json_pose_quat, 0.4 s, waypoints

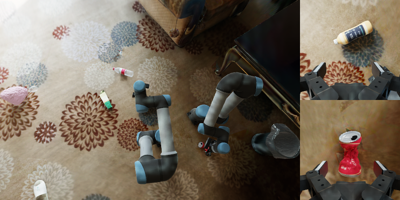R -285 -106 101, 1 0 -100, 48 -88 0, 83. L 326 209 329, 1 -2 -100, -67 -74 1, 85. Camera -12 331 1455, 26 -15 -96, -50 -87 0
{"right": {"position": [-0.285, -0.106, 0.101], "rotation": [0.001, 0.969, 0.248, 0.004], "gripper": 0.083}, "left": {"position": [0.326, 0.209, 0.329], "rotation": [0.006, 0.934, -0.357, 0.006], "gripper": 0.085}}

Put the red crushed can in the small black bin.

{"right": {"position": [-0.281, -0.104, 0.045], "rotation": [-0.001, 0.969, 0.247, 0.003]}}
